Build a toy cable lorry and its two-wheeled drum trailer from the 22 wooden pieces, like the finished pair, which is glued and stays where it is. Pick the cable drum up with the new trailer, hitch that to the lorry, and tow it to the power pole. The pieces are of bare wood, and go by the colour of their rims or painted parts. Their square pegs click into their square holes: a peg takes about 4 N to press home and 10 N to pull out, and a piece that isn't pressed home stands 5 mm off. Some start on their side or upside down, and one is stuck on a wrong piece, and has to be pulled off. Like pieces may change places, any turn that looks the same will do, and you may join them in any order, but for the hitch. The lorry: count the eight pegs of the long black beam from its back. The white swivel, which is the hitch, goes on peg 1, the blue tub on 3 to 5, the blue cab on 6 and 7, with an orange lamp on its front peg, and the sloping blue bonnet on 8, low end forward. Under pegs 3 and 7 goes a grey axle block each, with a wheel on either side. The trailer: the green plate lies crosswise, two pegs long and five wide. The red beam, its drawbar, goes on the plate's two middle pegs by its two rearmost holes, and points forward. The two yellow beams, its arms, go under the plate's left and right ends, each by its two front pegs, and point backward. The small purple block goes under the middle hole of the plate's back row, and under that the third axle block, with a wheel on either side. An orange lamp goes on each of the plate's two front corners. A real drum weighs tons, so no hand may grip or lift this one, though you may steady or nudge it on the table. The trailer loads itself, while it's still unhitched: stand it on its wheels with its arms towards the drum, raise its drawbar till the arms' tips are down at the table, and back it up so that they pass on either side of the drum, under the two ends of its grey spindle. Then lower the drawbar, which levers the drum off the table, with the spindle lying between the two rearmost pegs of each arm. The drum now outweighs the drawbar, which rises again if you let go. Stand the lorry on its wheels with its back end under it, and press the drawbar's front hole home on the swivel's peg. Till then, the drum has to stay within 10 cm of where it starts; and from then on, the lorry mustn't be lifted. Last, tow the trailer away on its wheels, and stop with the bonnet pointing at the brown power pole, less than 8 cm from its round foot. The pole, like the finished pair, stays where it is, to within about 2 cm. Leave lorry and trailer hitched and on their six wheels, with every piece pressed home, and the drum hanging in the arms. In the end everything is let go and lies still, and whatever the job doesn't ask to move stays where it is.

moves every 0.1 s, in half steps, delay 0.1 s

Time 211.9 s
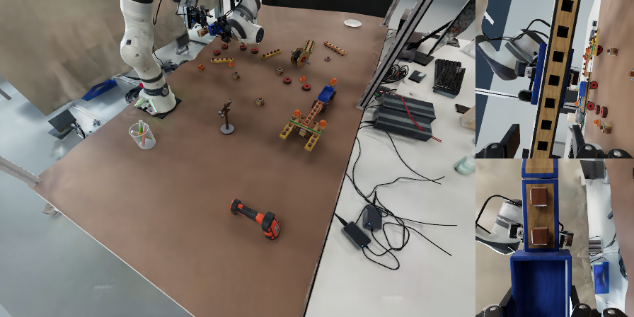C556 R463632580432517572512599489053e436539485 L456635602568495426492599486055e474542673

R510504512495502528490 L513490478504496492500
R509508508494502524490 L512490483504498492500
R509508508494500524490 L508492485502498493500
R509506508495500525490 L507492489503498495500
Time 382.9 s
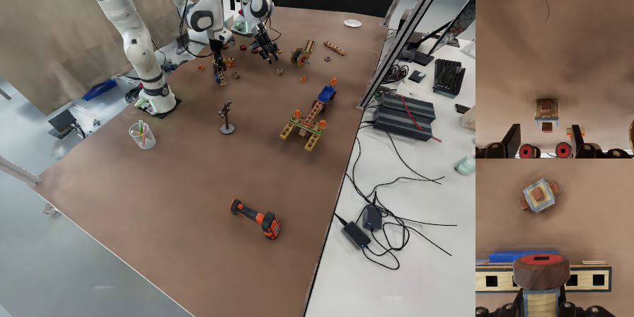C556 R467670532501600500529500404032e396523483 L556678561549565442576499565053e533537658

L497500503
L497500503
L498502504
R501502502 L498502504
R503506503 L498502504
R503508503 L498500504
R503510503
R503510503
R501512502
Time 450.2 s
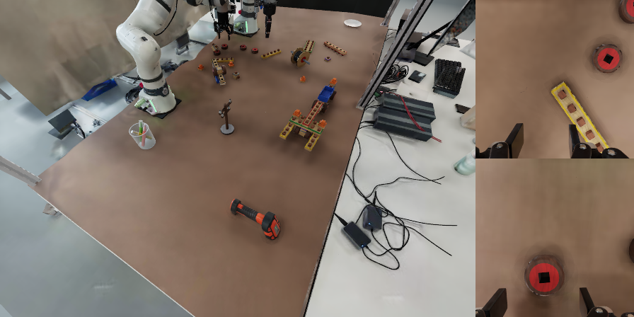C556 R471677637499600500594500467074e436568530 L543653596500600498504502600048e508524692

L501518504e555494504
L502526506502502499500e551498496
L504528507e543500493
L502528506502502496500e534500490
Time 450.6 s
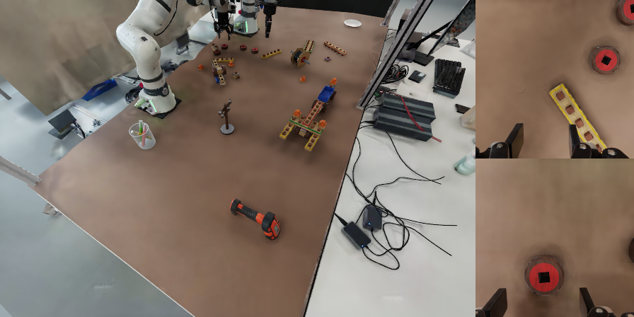C556 R471677637499600500594501467074e436568530 L543654597499600499504501600048e515523693

L503524503e522500492
L502518499e513500494
L503512497
L503508495495502497500
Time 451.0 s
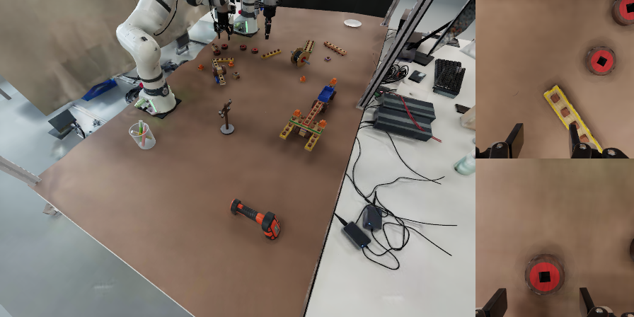C556 R471677637499600499594501467074e436568530 L543656598499600502504498600048e518523692

L505506493495502497500
L505506493495502497500
L503508497
L503506500
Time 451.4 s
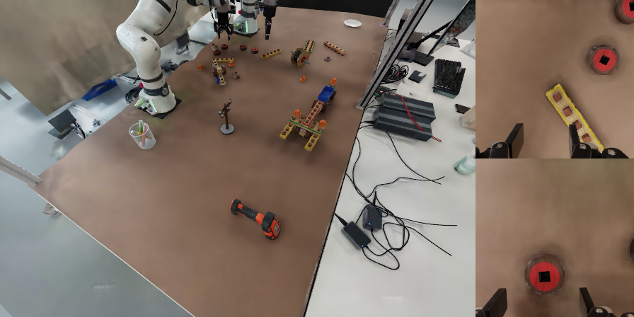C556 R471677636499600499594501467074e436568530 L543656597500600500505500600048e519523692

L501504502
hold
hold
hold
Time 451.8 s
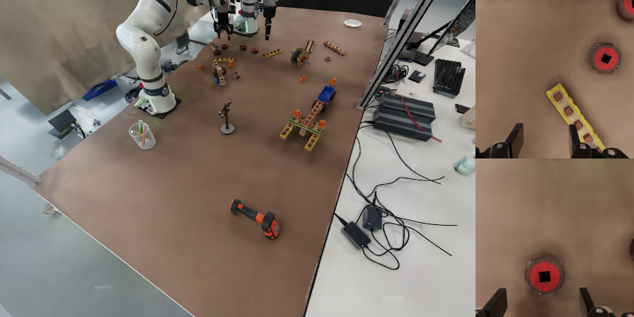C556 R471677636499600499594501467074e436568530 L543657597500600499505501600048e519523692

hold
R500512503502496499500
R499526506502492499500
R499538508502490499500
R502546512502488499500
R504550515503492497500
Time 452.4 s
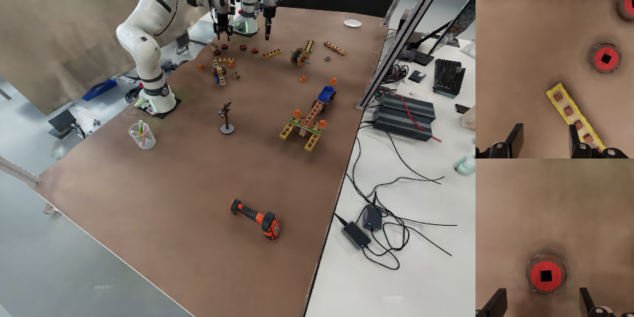C556 R470680636498600499595501469074e436569530 L543657597500600499505501600048e519523692

R507548515503494495500
R510536515503496495500
R512530514503496495500
R513524515503498495500
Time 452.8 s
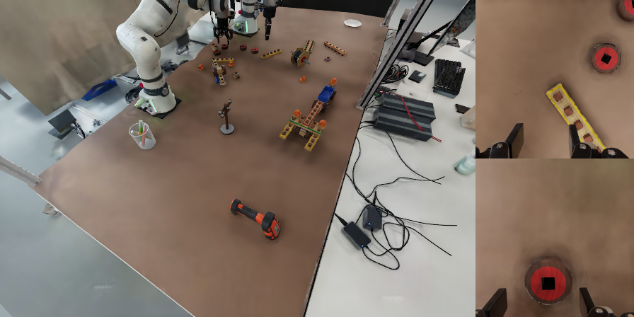C556 R469686636497600499596502472074e437572531 L543657597500600499505501600048e519523692

R514522514502498493500
R514524514502498493500
R516526513502498493500
R516526513502498493500
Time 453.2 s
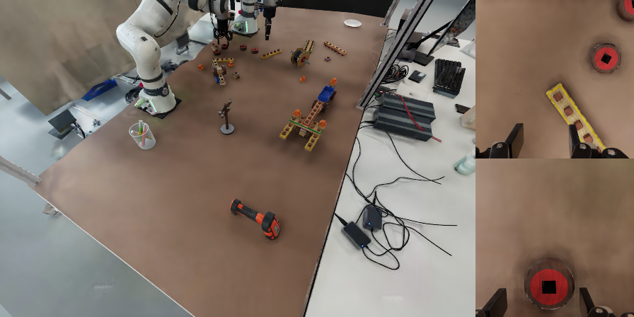C556 R468687636497600499596502472074e437573531 L543657597500600499505501600048e519523692

R516526513502498493500
R516520516502500493500
R516514516502500493500
R516510516502500493500
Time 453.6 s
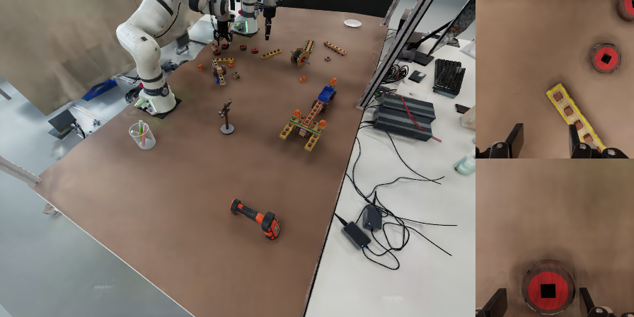C556 R468690636497600499596503472074e438574532 L543657597500600499505501600048e519523692

R516508516502500493500
R516508516502500493500
R516508516502500493500
R514508514501500494500
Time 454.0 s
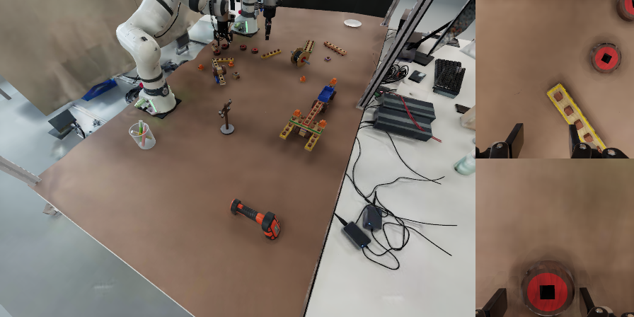C556 R469690636498600500596502473074e438574532 L544657597500600499505501600048e519523692

R509508514
R503504510
R502502506
hold
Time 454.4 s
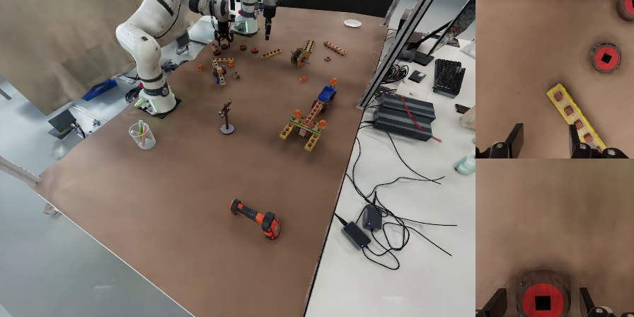C556 R470691638500600500596500473074e437576533 L544657597500600499505501600048e519523692

R502498496
R501498494
R498498494
R498498494
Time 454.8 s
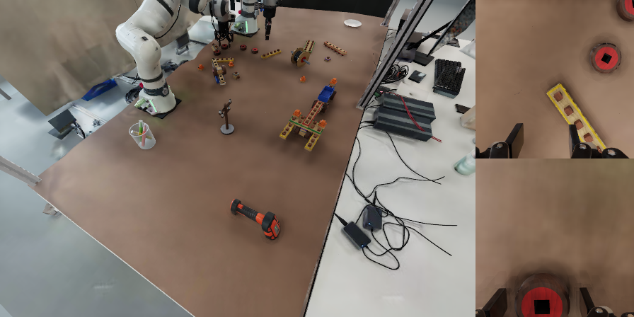C556 R471691638500600500596500473074e437576534 L544657597500600499505501600048e519523692

R498498494
R498498494
R498498494
R498498494
R498498494
R498498494
R499498496
R497498497
R497498497
hold
R499498498500500500460
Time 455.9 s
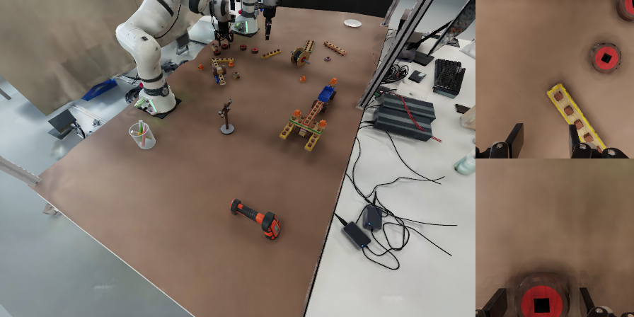C556 R471691638500600500596500472074e437576534 L544657597500600499505501600048e519523692

R499498498500500500460
R499498498500500500460
R499498498500500500460
R499498498500500500460
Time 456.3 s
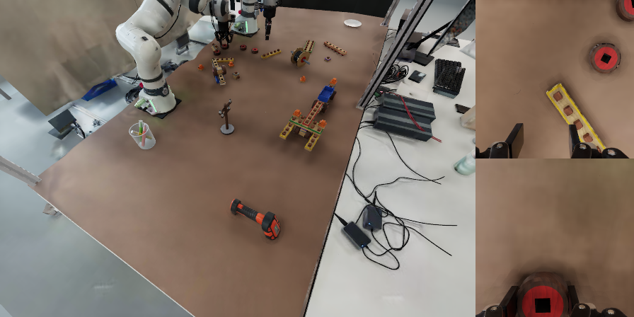C556 R471691638500600500596500472052e437576534 L544657597500600499505501600048e519523692

R499498498500498500460
R499498498500498500460
hold
hold
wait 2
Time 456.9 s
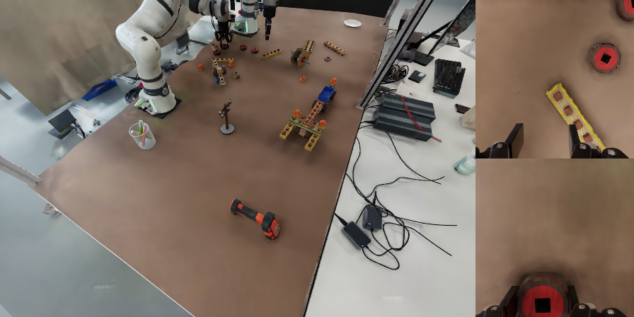C556 R470691638500600500596500473052e437576533 L544657597500600499505501600048e519523692

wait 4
R500484500
R500468500
R497436497500502500490
R496412493500504500490
R486388477500512500490
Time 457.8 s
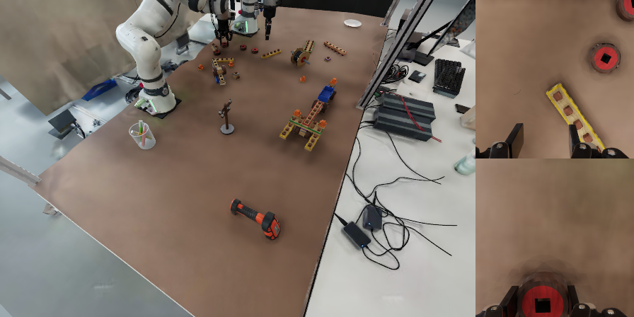C556 R471685638501600500596499473052e436571531 L544657597500600499505501600048e519523692

R475376461501520502490
R459402438500524503490
R448434419500526503490
R442464408498528504490
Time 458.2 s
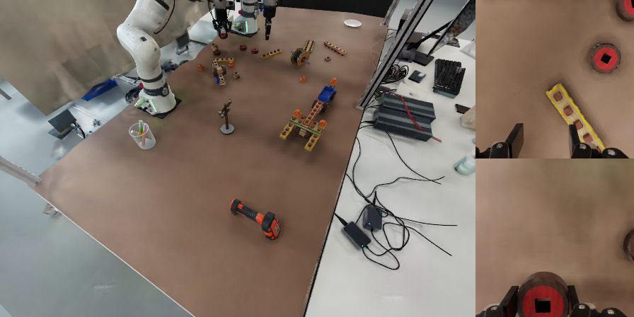C556 R469670634501600500594499467052e434562527 L543657597500600499505501600048e519523692

R440488407500528503490
R445496418504526502490
R454498432506522501490
R465496451506518501490
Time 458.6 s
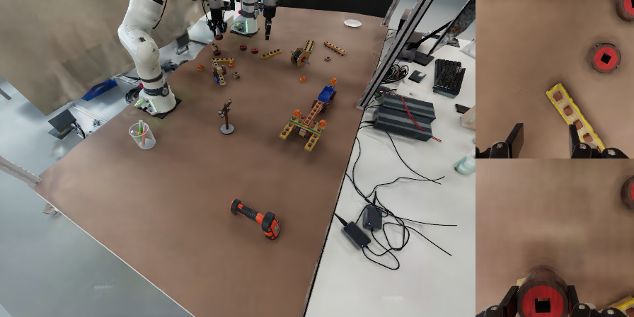C556 R461668621501600497590498457052e430550519 L544657597500600499505501600048e519523692

R472498466507516502490
R476498478508516501490
R480502485508514501490
R482502491508512501490
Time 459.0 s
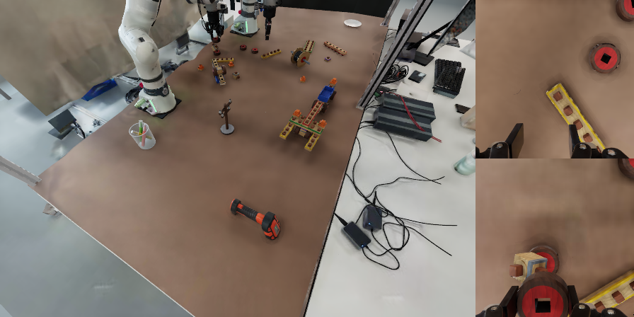C556 R457668613501600496588497452052e427545515 L544657597500600499505501600048e519523692

R486500499508512504490
R491502508508510504490
R496504514510508502490
R497508518510508502490
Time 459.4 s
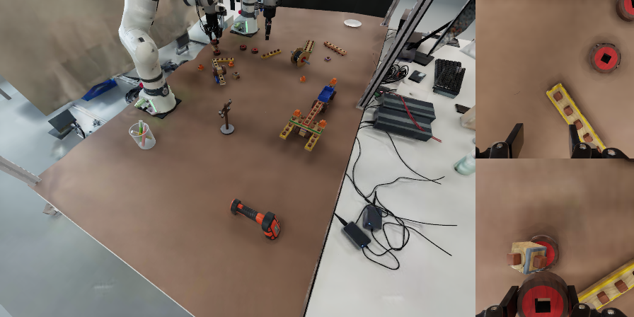C556 R455670610501600496587497450052e426543513 L544657597500600499505501600048e519523692

R498510520510506502490
R500506521508506501490
R504504523508506501490
R505500525508506501490
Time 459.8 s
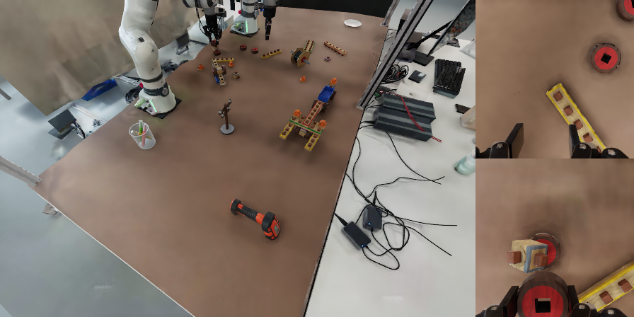C556 R454671610501600496587498450052e426543513 L544657597500600499505501600048e519523692

R505500525508506501490
R505500525508506501490
R505500525508506501490
R504500520506506501490
R503502513
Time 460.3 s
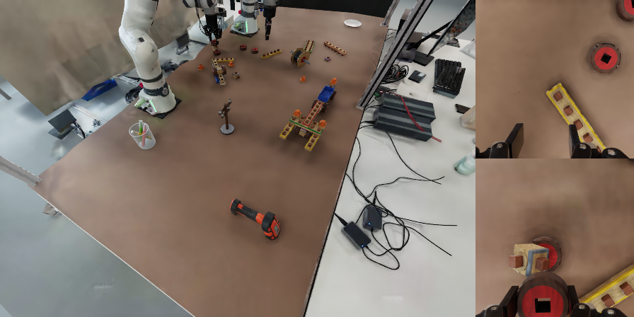C556 R455671611501600499586498449052e426543513 L544657597500600499505501600048e519523692

R501504510
R499504508
R498502507
R498502507
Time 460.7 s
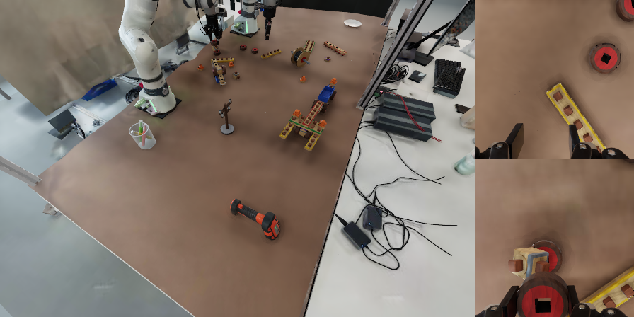C556 R455671612501600500585499447052e426543513 L544657597500600499505501600048e519523692

R499500508
R499498506
hold
hold
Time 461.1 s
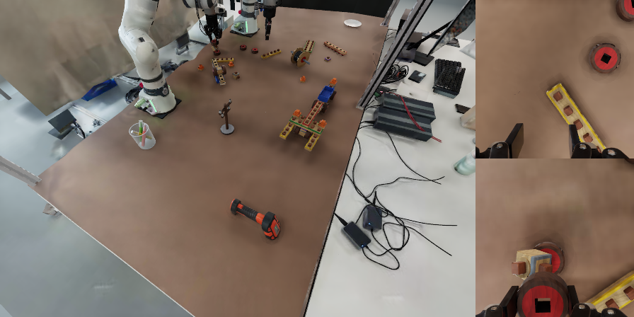C556 R455671613501600500585500447052e426544514 L544657597500600499505501600048e519523692

hold
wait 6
R504500505
R509500511
R510500515498498501490
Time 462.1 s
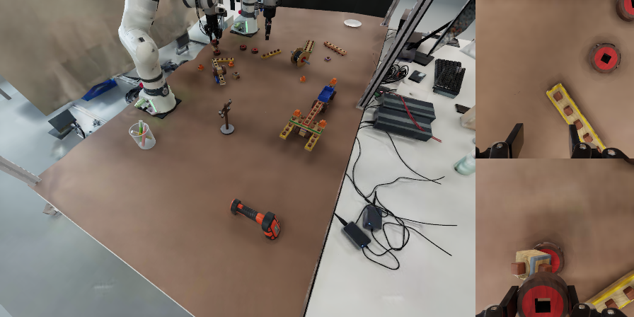C556 R455671613501600500585499447052e427544514 L544657597500600499505501600048e519523692

R511504517
R511506517
R509508514
R508508509
